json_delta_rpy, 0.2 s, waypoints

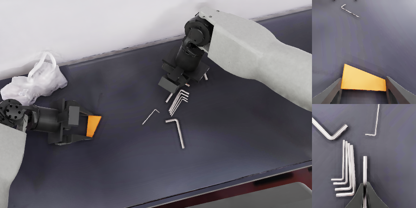R 489 -53 14, -37 35 -86, 71 70 -2, 4. L 436 185 13, -18 -78 -60, -97 24 -1, 57. Camera 165 67 1258, 23 -5 -97, -21 -98 0

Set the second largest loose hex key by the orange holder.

{"right": {"position": {"x": -2.9, "y": 9.5, "z": 12.9}, "rotation": {"roll": -0.3, "pitch": 0.1, "yaw": 0.1}, "grip": 0.00}, "left": {"position": {"x": -3.0, "y": -2.3, "z": 15.4}, "rotation": {"roll": 0.2, "pitch": 0.6, "yaw": 3.3}, "grip": 0.50}}
